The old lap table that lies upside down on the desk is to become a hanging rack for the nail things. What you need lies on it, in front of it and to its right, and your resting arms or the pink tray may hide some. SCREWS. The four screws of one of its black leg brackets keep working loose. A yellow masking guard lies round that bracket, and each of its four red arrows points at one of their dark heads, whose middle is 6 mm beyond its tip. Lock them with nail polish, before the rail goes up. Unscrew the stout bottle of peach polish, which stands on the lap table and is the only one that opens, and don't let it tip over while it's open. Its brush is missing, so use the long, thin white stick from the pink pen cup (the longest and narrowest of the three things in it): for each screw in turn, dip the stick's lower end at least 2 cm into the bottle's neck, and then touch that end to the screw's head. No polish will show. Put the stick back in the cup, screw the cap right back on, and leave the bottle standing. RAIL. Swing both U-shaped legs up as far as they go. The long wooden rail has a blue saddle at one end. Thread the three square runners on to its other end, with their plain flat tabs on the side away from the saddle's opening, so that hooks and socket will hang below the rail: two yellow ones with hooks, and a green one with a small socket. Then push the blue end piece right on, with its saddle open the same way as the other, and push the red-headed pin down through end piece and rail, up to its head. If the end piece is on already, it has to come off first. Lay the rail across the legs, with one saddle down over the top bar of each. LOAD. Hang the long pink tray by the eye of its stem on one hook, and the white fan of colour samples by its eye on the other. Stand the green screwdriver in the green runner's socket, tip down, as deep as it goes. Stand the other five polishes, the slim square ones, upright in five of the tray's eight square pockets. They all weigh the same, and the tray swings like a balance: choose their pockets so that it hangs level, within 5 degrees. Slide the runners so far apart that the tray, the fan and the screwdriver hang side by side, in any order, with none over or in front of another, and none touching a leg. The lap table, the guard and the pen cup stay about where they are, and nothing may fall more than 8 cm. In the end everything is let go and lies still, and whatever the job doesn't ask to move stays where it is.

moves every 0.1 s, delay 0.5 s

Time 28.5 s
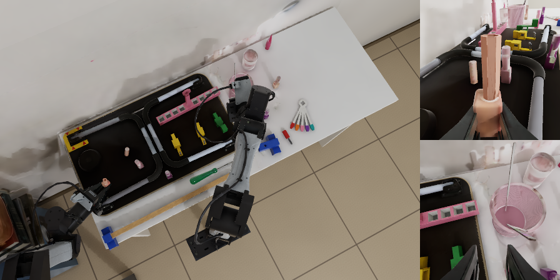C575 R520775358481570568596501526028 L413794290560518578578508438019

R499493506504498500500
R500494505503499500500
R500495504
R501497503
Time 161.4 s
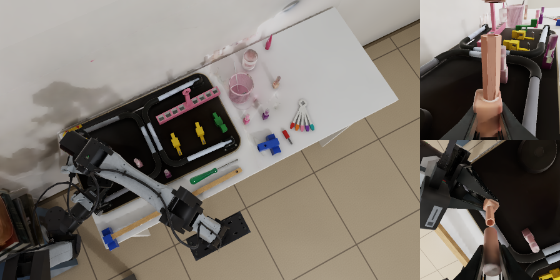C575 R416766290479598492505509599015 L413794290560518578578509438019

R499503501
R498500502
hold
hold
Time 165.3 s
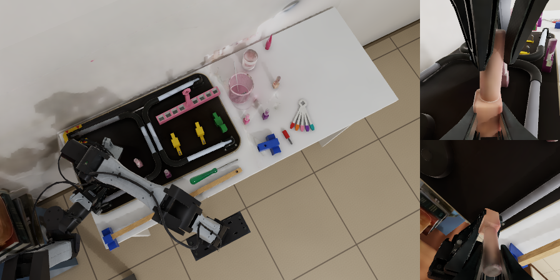C575 R414780289481598493590514458016 L413792290561517577577509437019

R498508498497507498500 L498505500
R498507499497505499500 L498504500
R499505499498503499500 L498502501
R499504499
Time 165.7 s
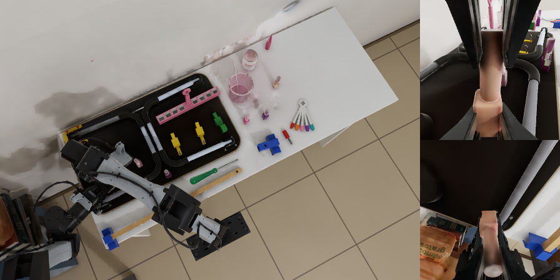C575 R414780288482598492575509435016 L413793290562518577577509437019

R499502499 L500499502
L500498501
L500498501
L501498501
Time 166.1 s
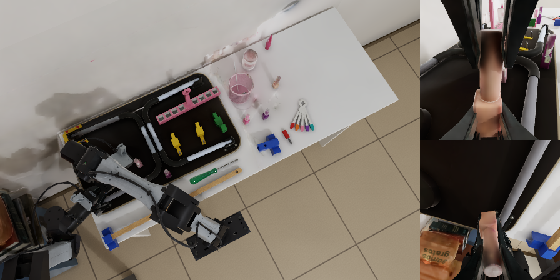C575 R414782288483598492572506431016 L413794289561519577578508437019

L501498501
L501498501
L501498501
L500498501
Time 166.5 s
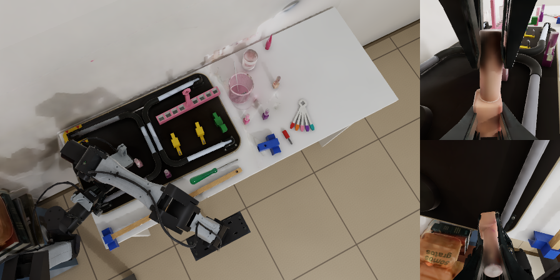C575 R414782288483598492571506429016 L412795289560520578578508438019

R501495499 L500498501
R502490500 L500498501
R501490500 L500498501
R501490500 L500498501
R502491500
R501492500
R501492500
R501492500
R502493500
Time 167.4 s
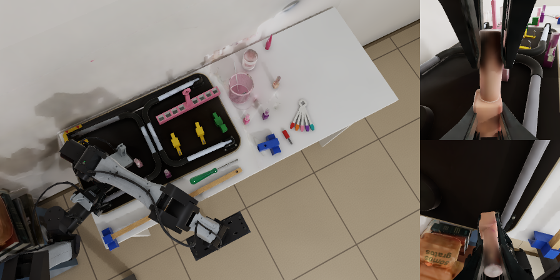C575 R414782288484598492571506430016 L412794290559519578578508438019

R501494499
R501495499 L501502499
R502495499 L501503499
R502496499 L501503498
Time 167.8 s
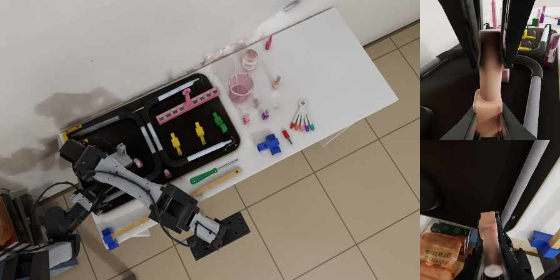C575 R414781288484598492571506430016 L412794290559518578578509438019

R502497498 L501504498
R502497498 L501504498
R502497498 L501504498
R501497498 L501504498
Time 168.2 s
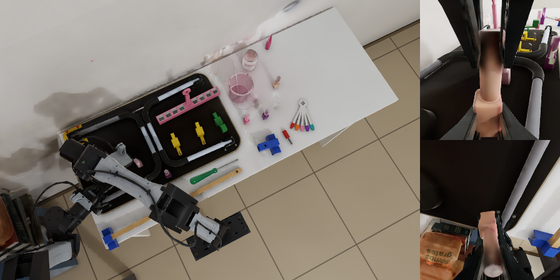C575 R414781289483598492571506430015 L412793290560518578578510438019

R501497498 L501504498
R501497499 L500504498
R501497499 L500504499
R501497499 L500504499
R501497499 L500504499
R501497499 L500504499
R500497499 L500503499
R500498500 L499503499
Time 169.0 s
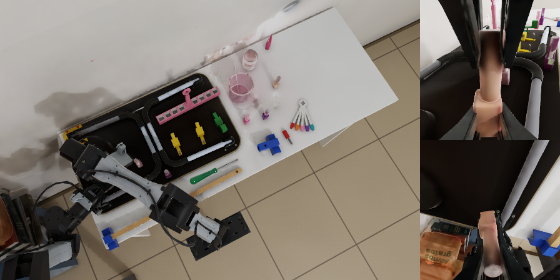C575 R414781288483598491571506430015 L413793290560518578578509438019

R500498500 L499503499
R500498500 L499503499
R500498500 L499503499
R500498500 L499503499498499500526
R500498500 L499503499498499500526
R500498501 L499503500498499499519
R500503507504501499500
R499506508504501498500
R499506508504501499500
R499506507504501499500 L493497491
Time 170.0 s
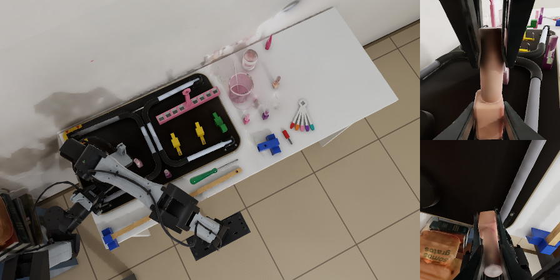C575 R414779287482598488572505431015 L413794290560519577577510437043

R498505506503501499500 L487494482500500499500
R499505504 L483491473
R500505502 L480486471503502500500
R497510502501501496500 L486485476503504500500
